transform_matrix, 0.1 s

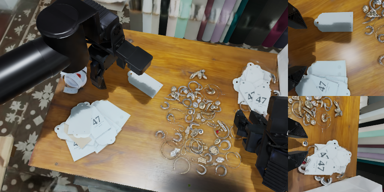R 445 -197 64, 70 1 -71, 2 -100 0, 27. L 509 204 95, 0 0 -100, -87 50 0, 78. Camera 150 65 786, 41 5 -91, 12 -99 0
right matrix: 0.710 0.017 0.704 0.445 0.012 -1.000 0.012 -0.197 0.704 0.000 -0.710 0.064; gripper: 0.027
left matrix: -0.497 -0.868 -0.001 0.509 -0.868 0.497 0.005 0.204 -0.004 0.004 -1.000 0.095; gripper: 0.078

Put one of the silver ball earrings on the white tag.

right matrix: 0.722 0.018 0.691 0.449 0.018 -1.000 0.007 -0.197 0.691 0.008 -0.723 0.060; gripper: 0.026
left matrix: -0.498 -0.867 -0.002 0.507 -0.867 0.498 0.004 0.211 -0.002 0.004 -1.000 0.097; gripper: 0.079
